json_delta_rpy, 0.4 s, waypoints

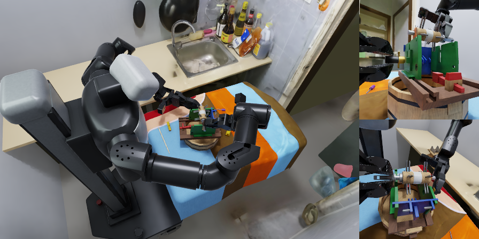R 390 -40 219, -43 59 -68, 71 -25 -66, 11. L 445 125 140, 65 -76 0, 0 -1 -100, 18. Camera 32 -555 1146, 23 53 -82, 92 -40 0

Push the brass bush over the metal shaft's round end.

{"right": {"position": {"x": 2.7, "y": -3.5, "z": -7.9}, "rotation": {"roll": 0.1, "pitch": 0.1, "yaw": 0.0}, "grip": 0.00}, "left": {"position": {"x": 0.2, "y": 0.1, "z": 0.0}, "grip": 0.00}}
